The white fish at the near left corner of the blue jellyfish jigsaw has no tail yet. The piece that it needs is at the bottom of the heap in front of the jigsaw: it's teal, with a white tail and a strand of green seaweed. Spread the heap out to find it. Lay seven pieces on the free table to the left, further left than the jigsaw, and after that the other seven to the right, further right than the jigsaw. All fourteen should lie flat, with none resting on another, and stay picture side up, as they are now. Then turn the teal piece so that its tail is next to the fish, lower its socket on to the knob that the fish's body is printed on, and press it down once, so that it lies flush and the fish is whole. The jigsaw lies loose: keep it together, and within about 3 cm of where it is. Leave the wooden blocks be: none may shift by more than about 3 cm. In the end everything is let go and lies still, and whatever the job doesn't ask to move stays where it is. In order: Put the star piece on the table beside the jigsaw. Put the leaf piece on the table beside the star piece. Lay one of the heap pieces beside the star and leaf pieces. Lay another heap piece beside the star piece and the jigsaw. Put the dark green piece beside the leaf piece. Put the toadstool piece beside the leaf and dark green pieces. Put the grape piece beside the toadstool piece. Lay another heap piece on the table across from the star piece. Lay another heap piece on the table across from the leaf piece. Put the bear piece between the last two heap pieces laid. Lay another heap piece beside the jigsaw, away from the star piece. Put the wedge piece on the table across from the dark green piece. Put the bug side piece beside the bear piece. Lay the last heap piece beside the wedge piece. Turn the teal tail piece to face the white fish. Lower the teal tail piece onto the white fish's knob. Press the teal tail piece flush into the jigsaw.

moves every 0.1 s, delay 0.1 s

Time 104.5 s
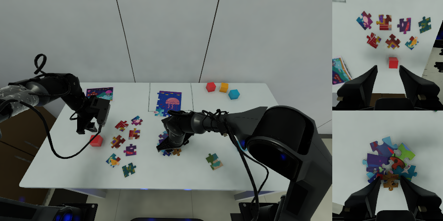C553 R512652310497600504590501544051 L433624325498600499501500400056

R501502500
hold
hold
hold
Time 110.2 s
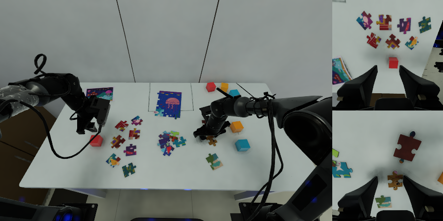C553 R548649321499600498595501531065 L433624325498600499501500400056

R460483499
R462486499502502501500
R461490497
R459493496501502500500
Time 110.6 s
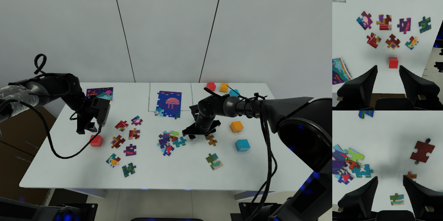C553 R536646320499600499596502530065 L433624325498600499501500400056

R462494497
R461494497501502500500
R459495496
R462495496
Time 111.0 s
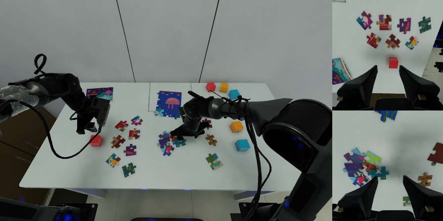C553 R524647319499600499596501528065 L433624325498600499501500400056

R461495496501502500500
R461495496
R463495497
R475495498501501500500
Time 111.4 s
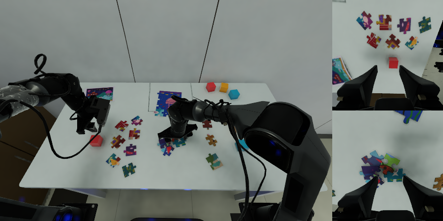C553 R512648317499600499596501526065 L433624325498600499501500400056

R479494498501502500500
R481494499
R480494499
R482494499501501500500
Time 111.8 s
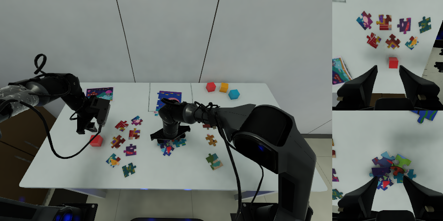C553 R506648316500600499597500524065 L433624325498600499501500400056

R485494499
R487494500
R488493500
R488493500501501500500
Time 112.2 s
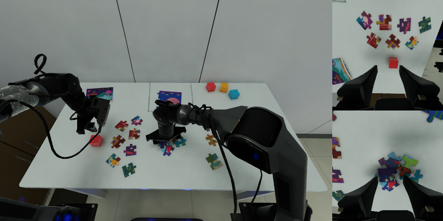C553 R502649315500600499597500523065 L433624325498600499501500400056

R487493500
R490493500
R493493500
R495492501
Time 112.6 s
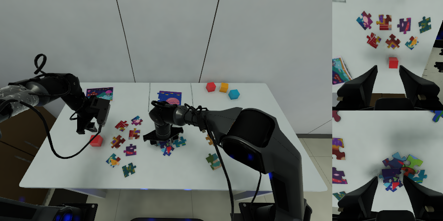C553 R500649315501600498597500522065 L433624325498600499501500400056

R496492501
R496492501
R497493501
R497494501
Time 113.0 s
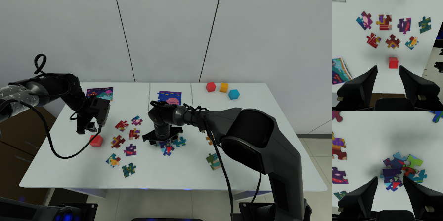C553 R500649315501600499597499523065 L433624325498600499501500400056

R498496501
R499497501
R500498500
R500498501
R500498500
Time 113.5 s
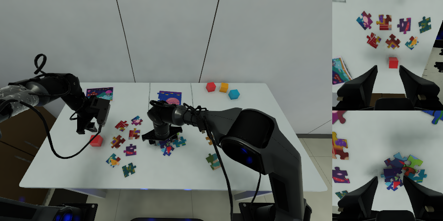C553 R499648315501600499597500523065 L433624325498600499501500400056

hold
hold
hold
hold
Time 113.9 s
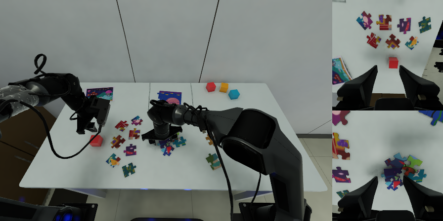C553 R499647315500600499597500523065 L433624325498600499501500400056

hold
R500505500
R500508500500499500500
R500510501
R501512500500498500500
R501514501
R501516501500498500500
R501513501
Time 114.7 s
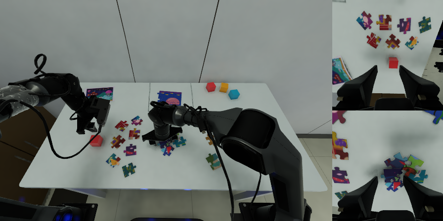C553 R499649315500600500597500523065 L433624325498600499501500400056

R501510501
R501508501
R501507501
R502507501
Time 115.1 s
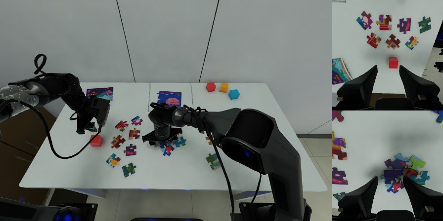C553 R499650315500600500597500523065 L433624325498600499501500400056

R502507501
R501506501
R501504500
hold
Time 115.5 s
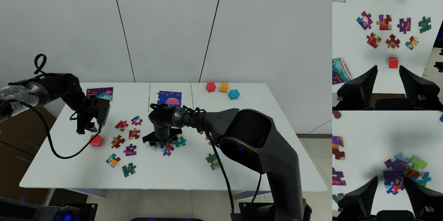C553 R499652315500600500597500525065 L433624325498600499501500400056

hold
hold
hold
R500500500500500500485
R500500500500500500485
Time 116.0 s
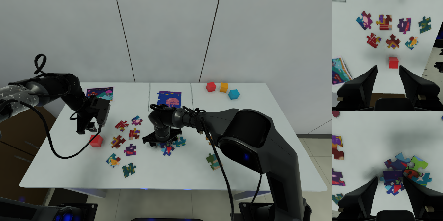C553 R499652315500600500597500525059 L433624325498600499501500400056

R500500500500500500492
hold
hold
hold
R500500500500500500507
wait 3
R500497500
R500495500
R501491501
R501488502
R511484513501503501500
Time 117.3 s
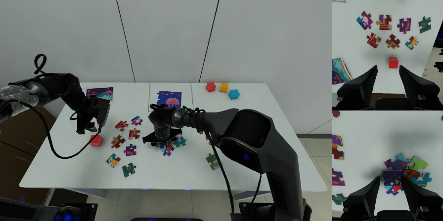C553 R499652315500600499597500525054 L433624325498600499501500400056

R520480523501506501500
R525479529501508501500
R528484530500508501500
R528487531500507501500
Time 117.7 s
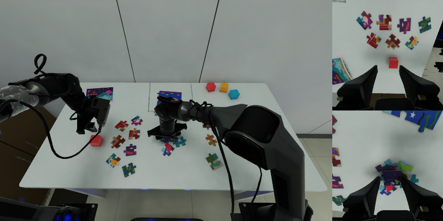C553 R507648322500600500598500519054 L433624325498600499501500400056

R527489530500506501500
R527490530500506501500
R527491531500506501500
R526493529499505501500
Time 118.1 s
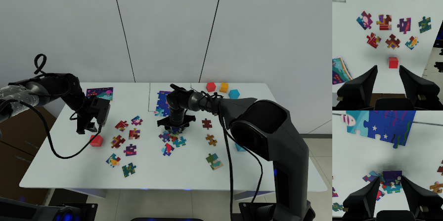C553 R516646333500600501599499513054 L433624325498600499501500400056

R527497529499505501500
R528500528498506501500
R527501526498506501500
R523504523498507501500
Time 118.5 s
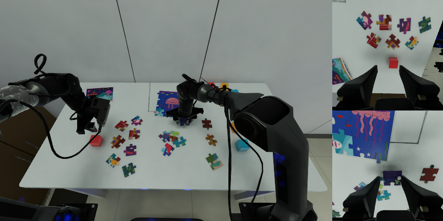C553 R526647343501600501600499508054 L433624325498600499501500400056

R518505519499506501500
R514506515499506501500
R510505512499505502500
R508504510499505502500
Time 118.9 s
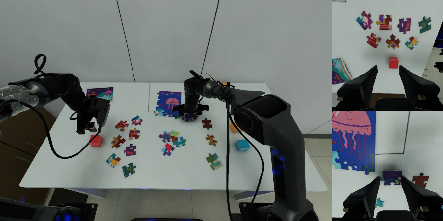C553 R532649349501600500600499502054 L433624325498600499501500400056

R506502509499504502500
R504501508499503502500
R502500505
R501502503
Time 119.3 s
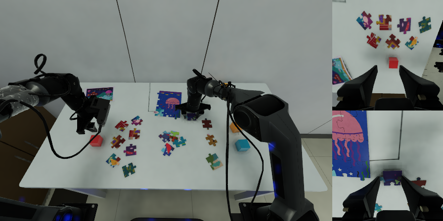C553 R535651351501600500600499500054 L433624325498600499501500400056

R500504501
R499505502
R499504502
R499502501
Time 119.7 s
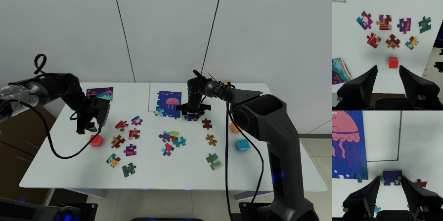C553 R535652351501600499600499500054 L433624325498600499501500400056

R498501502
R498501501
R498501501
R498501501
R499501502
R499501502
hold
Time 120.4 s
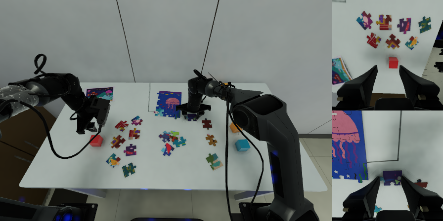C553 R535652351500600499600500499054 L433624325498600499501500400056

hold
hold
hold
R499495499500500499514
R498490497500500499512
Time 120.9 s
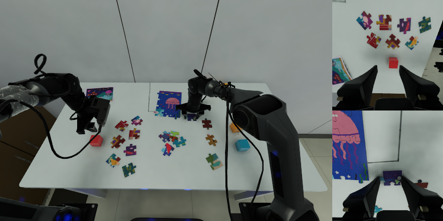C553 R535652351499600499600501498057 L433624325498600499501500400056

R492485488500493500506
R487479481500485500500
R480479471501479500500
R473481464501477500500
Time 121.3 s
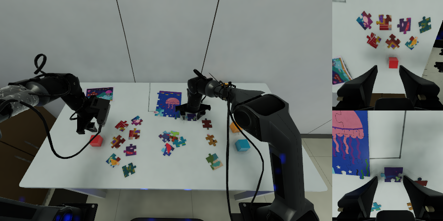C553 R533650347500600498600501509066 L433624325498600499501500400056

R477486469501482500500
R477489470501483500500
R477490469502483500500
R477490467502483500500
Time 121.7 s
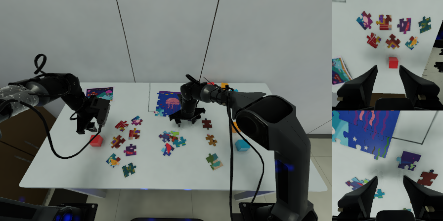C553 R525648337500600497596501528066 L433624325498600499501500400056

R474491465502482500500
R474492465502482500500
R475493466502482500500
R475494465502481500500
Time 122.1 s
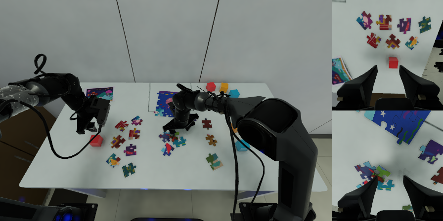C553 R517648325500600497589501545066 L433624325498600499501500400056

R477494467502481500500
R480494471502482500500
R487493482502487500500
R490493485502488500500
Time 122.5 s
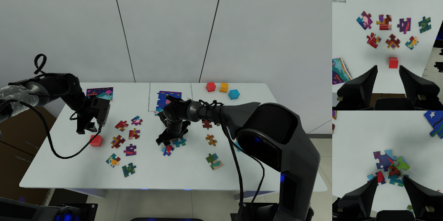C553 R509648315500600497580502560066 L433624325498600499501500400056

R491493487503488500500
R491494486503487500500
R492494487502488500500
R493493489502489500500
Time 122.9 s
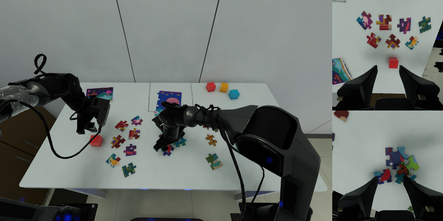C553 R507649311500600497573502569066 L433624325498600499501500400056

R496493494502493500500
R496493494502491500500
R496493494502489500500
R496493492502486500500
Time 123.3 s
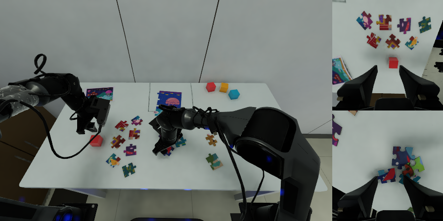C553 R505649309500600497567502574066 L433624325498600499501500400056

R495494491502485500500
R497493494502489500500
R498493497502493500500
R500493498502497500500
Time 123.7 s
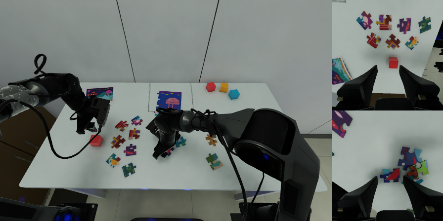C553 R504649307501600497559502581066 L433624325498600499501500400056

R500493499
R500492499
R500492499
R500494499
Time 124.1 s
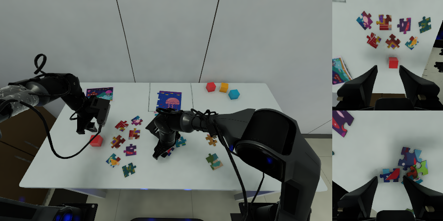C553 R504648307500600499558501582066 L433624325498600499501500400056

R500496499
R501499499
hold
hold
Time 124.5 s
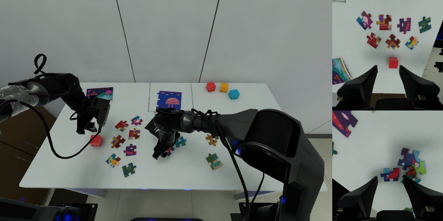C553 R504648307500600499557500582066 L433624325498600499501500400056

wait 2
R500504500
R499507500
R499510500
R499512500
R499514500500500501500
R499515500
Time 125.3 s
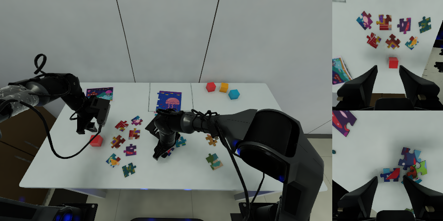C553 R504649307500600500557500582066 L433624325498600499501500400056

R498514501
R499511501
R499509501
R499507500
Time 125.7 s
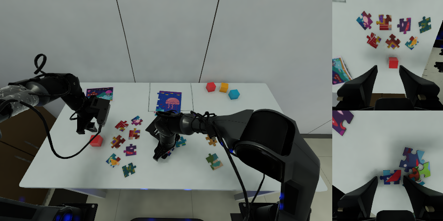C553 R504651307500600500557500582066 L433624325498600499501500400056

R500507500
R500506500
R500506500
R500505500
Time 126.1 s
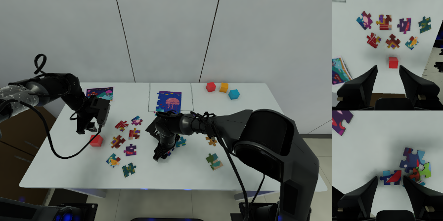C553 R504652307500600500557500582066 L433624325498600499501500400056

R500503500
hold
hold
R500501500499500500485
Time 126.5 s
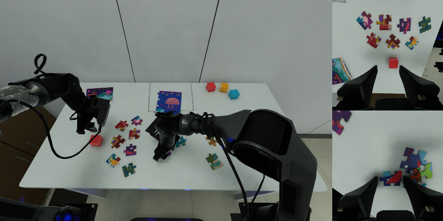C553 R504652307500600500557500582066 L433624325498600499501500400056

R500501500499500500485
R500501500499500500492
hold
hold
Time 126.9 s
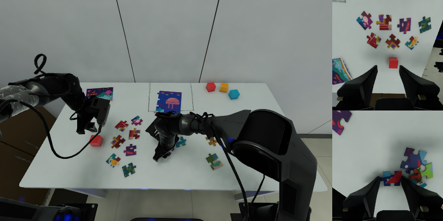C553 R504652307500600499557501582055 L433624325498600499501500400056

hold
R500501500500500500506
hold
hold
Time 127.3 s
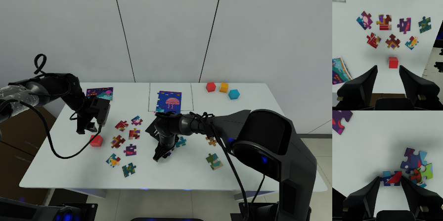C553 R504652307500600499556501583055 L433624325498600499501500400056

hold
R500496500
R500492500
R501489499
R500486499
R512483492500498500500
R522479485501496501500
R527480482501495501500
